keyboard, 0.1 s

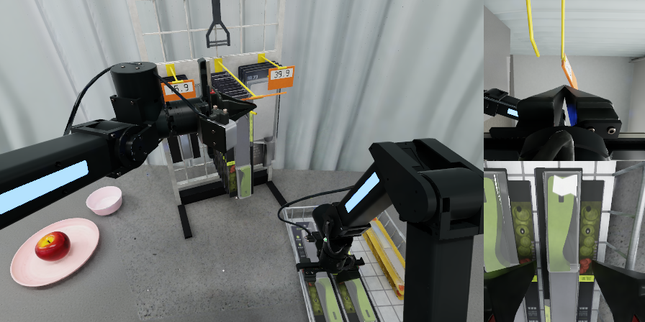R 216 671 343, 1 100 -1, -100 1 -5, 67. L 12 193 417, 93 2 36, 1 -100 2, 0. Camera 709, -1 60 80, 100 1 0

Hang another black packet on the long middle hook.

R> f1
